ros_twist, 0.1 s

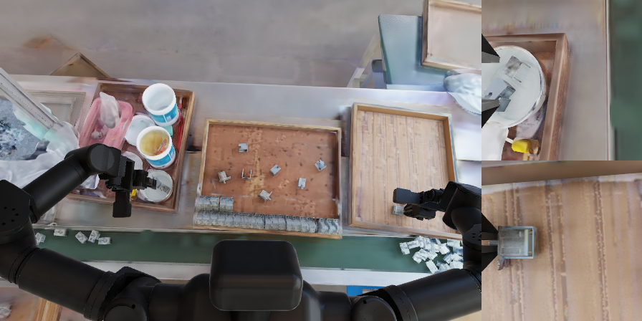R 337 -581 27, 2 6 -100, 99 -16 1, 6. L 365 354 119, 10 -20 -98, -1 98 -20, 38. Camera 47 19 1227, 36 2 -93, 5 -100 0

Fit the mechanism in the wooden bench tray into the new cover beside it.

right_twist: {linear: {x: 0.003, y: 0.014, z: -0.005}, angular: {x: 0.00, y: 0.00, z: 0.00}}
right_gripper: {position: 0.000}
left_twist: {linear: {x: 0.000, y: 0.000, z: 0.000}, angular: {x: 0.00, y: 0.00, z: 0.00}}
left_gripper: {position: 0.038}
